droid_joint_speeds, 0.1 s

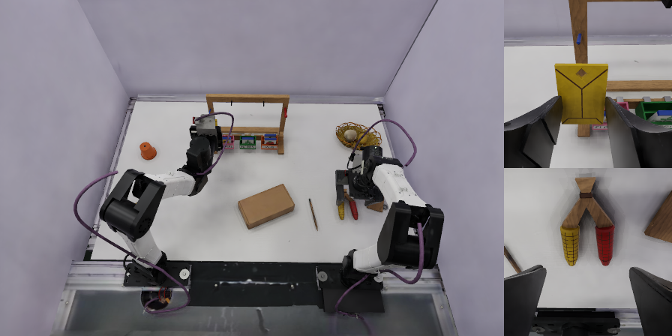R joints -9 85 53 -49 -1 -8, 241 -340 71, 17 -1 -99, -3 -100 0, 90. L joints -27 100 45 50 -26 -2, 462 160 167, 100 -1 -9, -1 -100 -1, 49. Camera -149 10 974, 50 0 -87, 1 -100 1

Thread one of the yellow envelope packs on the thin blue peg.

[0.00, 0.00, 0.00, 0.00, 0.00, 0.00, 0.00, 0.01, 0.10, 0.06, 0.06, 0.02, 0.01, 0.59]
